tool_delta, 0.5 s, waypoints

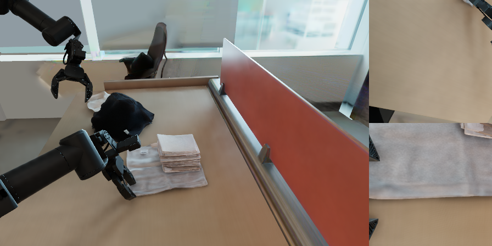R -187 663 634, 39 92 8, 19 0 -98, 66. L -462 439 896, 3 75 -66, -82 -36 -44, 108. Camera 687, 0 51 86, 100 0 0

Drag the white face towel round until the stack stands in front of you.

R496501510500500499460 L500500500500500500501
